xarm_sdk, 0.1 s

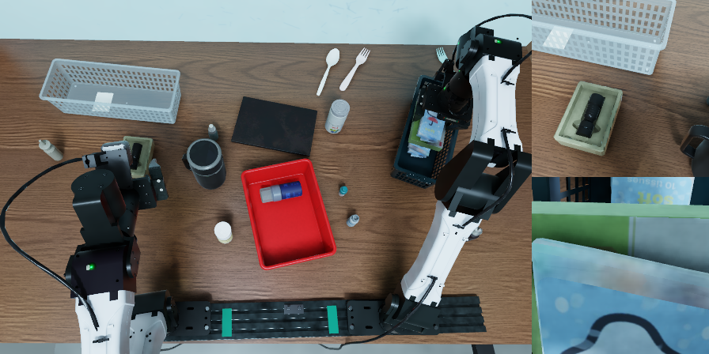R 441 -369 121, 0 1 -100, -32 -95 -1, 72. L 269 292 240, 84 14 -53, 16 -99 -2, 92. Camera 4 45 891, 36 -2 -93, -1 -100 2
right.set_servo_cartesian([441.1, -369.1, 120.7, -179.2, 0.2, -18.4])
right.set_gripper_position(663)
left.set_servo_cartesian([269.1, 291.5, 240.1, -178.2, -58.1, 7.7])
left.set_gripper_position(847)

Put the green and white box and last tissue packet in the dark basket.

right.set_servo_cartesian([449.5, -401.0, 104.1, -179.7, -1.0, -22.5])
right.set_gripper_position(614)
left.set_servo_cartesian([269.0, 291.6, 240.0, -178.2, -58.1, 7.8])
left.set_gripper_position(850)
